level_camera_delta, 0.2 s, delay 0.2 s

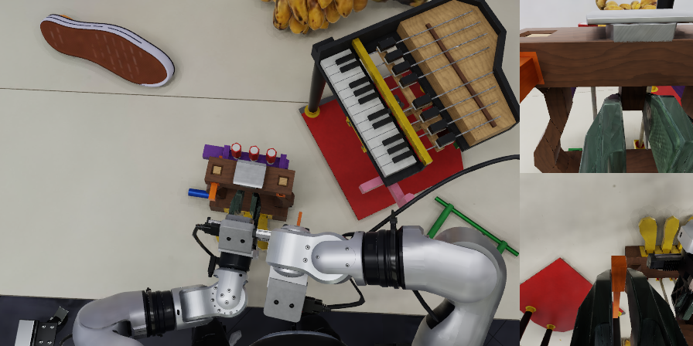R 50 773 130, 7 99 15, -98 4 20, 9. L -17 805 235, 18 0 98, 98 0 -18, 14. Camera 933, 0 95 31, 100 0 0

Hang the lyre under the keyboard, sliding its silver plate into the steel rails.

R501492502505501505491 L497501500500498499486
